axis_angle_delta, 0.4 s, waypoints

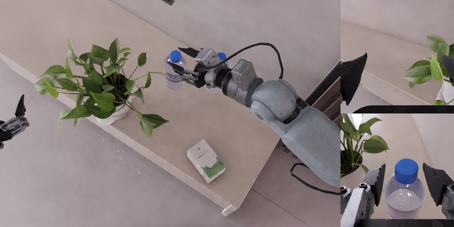R 603 -79 193, 69 62 -38, 66 -75 0, 47. L 544 339 287, 93 -24 -28, -26 -97 0, 92. Camera 129 30 1197, 31 -6 -95, -20 -98 0

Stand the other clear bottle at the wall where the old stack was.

right position: 0.2 0.2 0.2; rotation: -0.58 -0.45 -0.68 0.1; gripper: 1.5
